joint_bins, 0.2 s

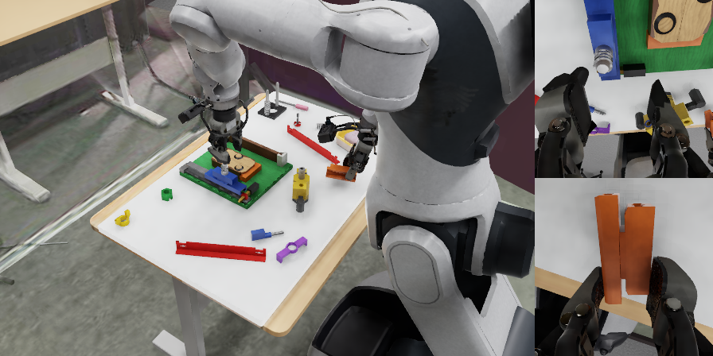R joints -20 -41 -41 -123 20 51 -7, 178 -138 40, 22 20 -95, 31 -94 -13, 38. L joints -14 -84 48 -73 -66 31 -34, 423 67 130, -3 -4 -100, -8 -100 4, 47. Camera -219 846 883, 43 -64 -64, -83 -56 0

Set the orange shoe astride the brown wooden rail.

143 128 113 124 106 123 130 0 123 128 124 128 132 111 113 102
